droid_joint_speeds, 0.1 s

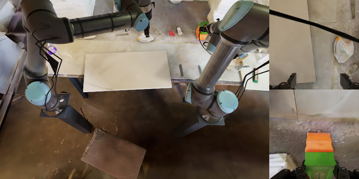R joints 71 -68 129 -189 -78 -15, 621 -521 77, 64 0 -77, 1 100 0, 54. L joints 30 -60 72 -111 -95 30, 464 -81 205, 0 -18 -98, 100 -1 0, 88. Camera -311 -25 1015, 41 1 -91, 4 -100 1

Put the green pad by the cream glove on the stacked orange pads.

[0.00, 0.00, 0.00, 0.00, 0.00, 0.00, 0.84, 0.00, 0.00, 0.00, 0.00, 0.00, 0.00, 0.00]
